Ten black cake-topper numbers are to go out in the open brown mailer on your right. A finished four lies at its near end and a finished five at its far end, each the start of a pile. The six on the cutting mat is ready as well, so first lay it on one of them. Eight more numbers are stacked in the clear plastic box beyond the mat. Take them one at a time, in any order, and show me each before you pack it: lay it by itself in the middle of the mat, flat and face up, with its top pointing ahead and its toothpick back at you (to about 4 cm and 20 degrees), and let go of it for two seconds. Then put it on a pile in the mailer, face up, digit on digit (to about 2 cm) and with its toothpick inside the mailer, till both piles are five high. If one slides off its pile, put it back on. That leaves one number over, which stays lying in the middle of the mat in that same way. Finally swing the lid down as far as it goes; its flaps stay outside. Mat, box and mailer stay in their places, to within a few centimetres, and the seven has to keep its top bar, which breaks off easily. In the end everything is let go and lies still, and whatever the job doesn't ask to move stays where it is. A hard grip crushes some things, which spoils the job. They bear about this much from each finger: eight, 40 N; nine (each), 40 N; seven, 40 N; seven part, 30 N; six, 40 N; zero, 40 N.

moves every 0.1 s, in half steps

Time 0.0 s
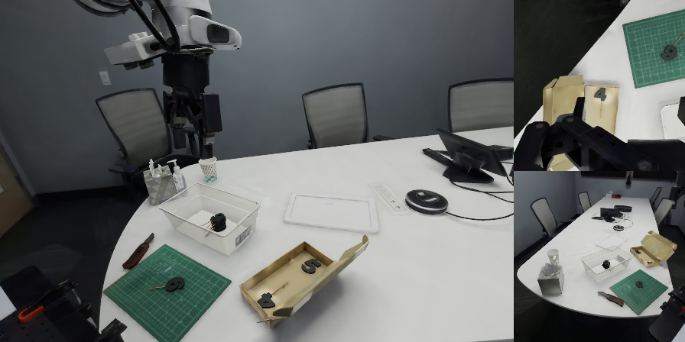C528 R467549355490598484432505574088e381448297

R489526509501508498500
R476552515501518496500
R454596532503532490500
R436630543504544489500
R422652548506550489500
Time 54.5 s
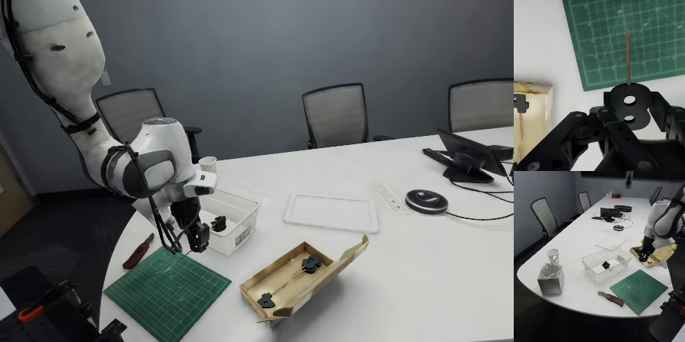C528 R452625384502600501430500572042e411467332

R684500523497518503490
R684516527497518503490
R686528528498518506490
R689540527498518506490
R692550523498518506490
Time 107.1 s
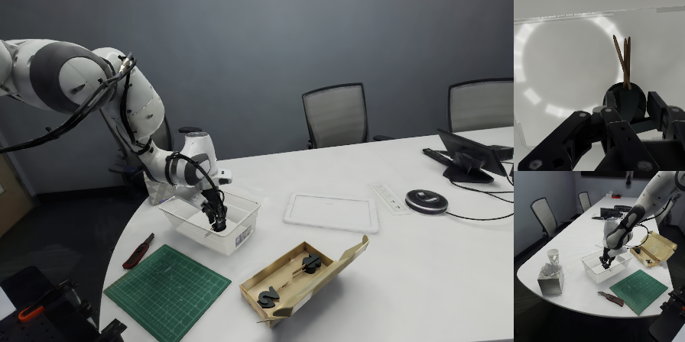C528 R448654442500600500423500564037e414509363

hold
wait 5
R499498497500498500463
R499498497500498500463
R499498497500498500467
R499498497500500500476
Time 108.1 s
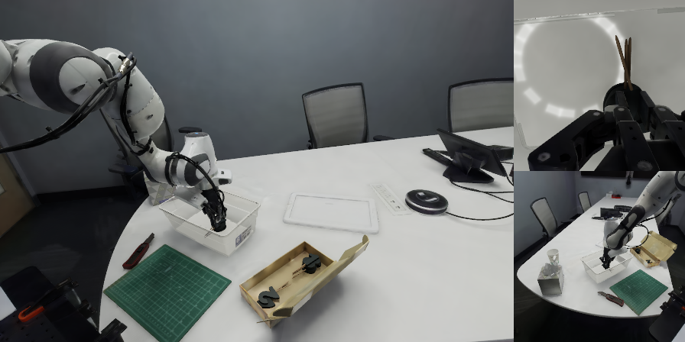C528 R448654442500600500423500564018e414509363

R501496498500500500482
R501496498500500500482
R501496498500500500482
R501496498
R501496498
R501498498
hold
R500468500
R500438500
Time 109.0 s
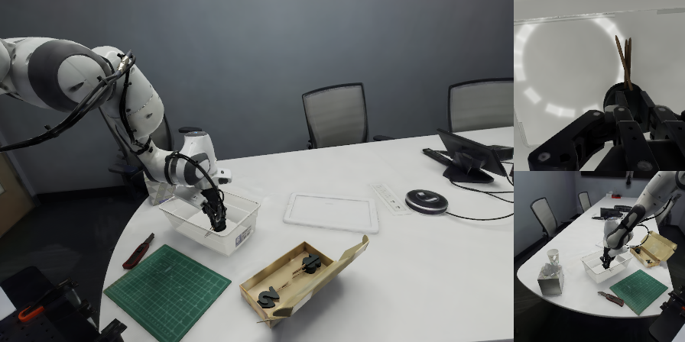C528 R448652442500600500423500564018e413507362

R500386500
R495344494
R476336457
R454340420494504505490
R428394372494508506490
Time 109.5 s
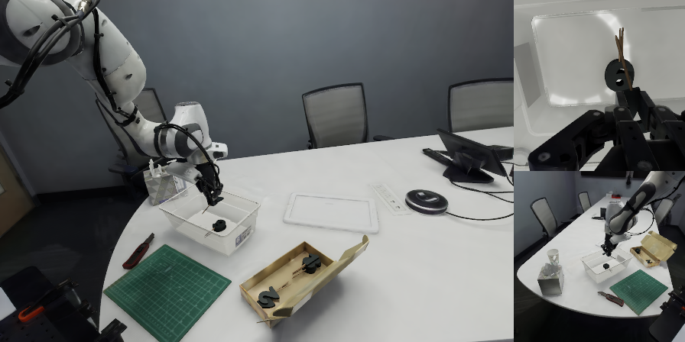C528 R448628439503600502423501564018e410489355

R409444337496510507490
R400480319498510508490
R401498315500512506490
R405500318501512504490
R411494325502512501490
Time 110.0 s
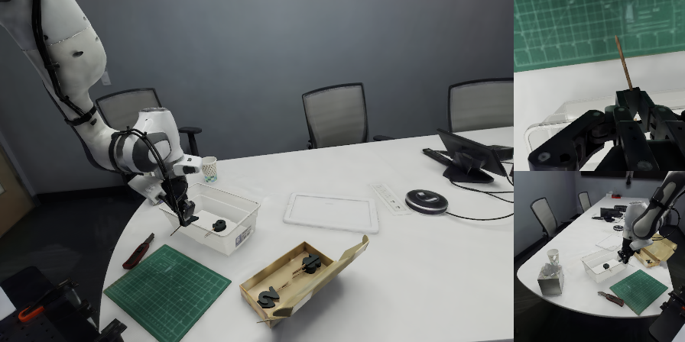C528 R431626407500600499427501568018e404471344

R419516340502510501490
R427540355503508499490
R444588392503506499490
R459626424
R479640466
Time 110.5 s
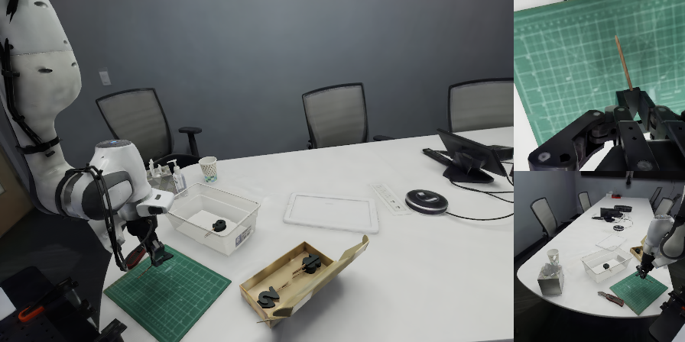C528 R418637380499600500430500571018e402471344

R496648492
R508622513
R517598526
R521568532
R521548534
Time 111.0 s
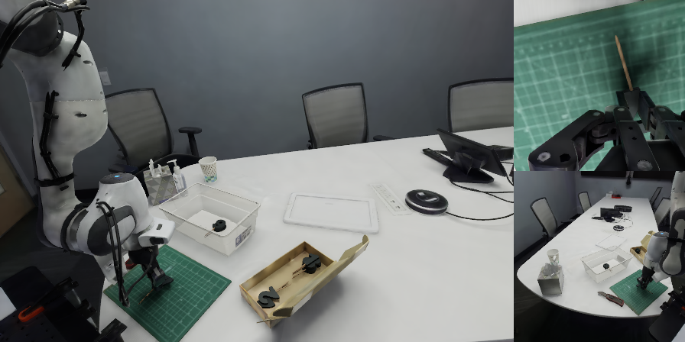C528 R416654377498600499430499571018e406485356

R517532531
R516524528
R514520528
R515518526
R515518526
